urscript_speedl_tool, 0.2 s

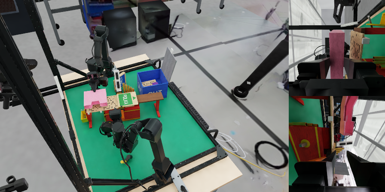R -160 882 743, -19 -5 98, -1 -100 -5, 27. L -295 859 869, 21 0 -98, 0 100 0, 28. Camera 1052, 0 71 70, 100 0 0

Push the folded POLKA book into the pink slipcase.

speedl(in_tool([-0.227, -0.068, 0.003, 0.12, -0.01, -0.07]), a=5) # right
rq_move(166) # right
speedl(in_tool([0.004, -0.106, -0.017, -0.04, -0.09, -0.03]), a=5) # left
rq_move(255) # left
